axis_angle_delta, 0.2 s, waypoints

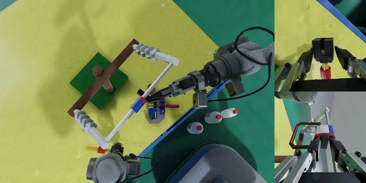R 503 4 417, 35 93 8, -7 -6 100, 25. L 455 213 62, 9 -2 -100, -64 77 -7, 47. Camera 463 91 957, 14 -13 -98, -67 -74 0

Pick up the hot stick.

right position: 0.0 0.0 0.0; gripper: 2.5
left position: -2.6 -1.9 0.1; rotation: 0.06 0.17 -0.98 6.4; gripper: 0.2
